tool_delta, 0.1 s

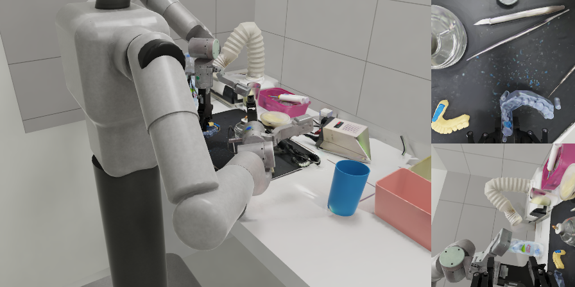R 104 444 1032, 5 -4 100, 17 98 3, 45. L -33 574 1178, 2 100 -6, -35 -5 -93, 15. Camera 638, 0 48 88, 100 0 0

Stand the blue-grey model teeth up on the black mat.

R500500500500500500501 L492499508502498500485
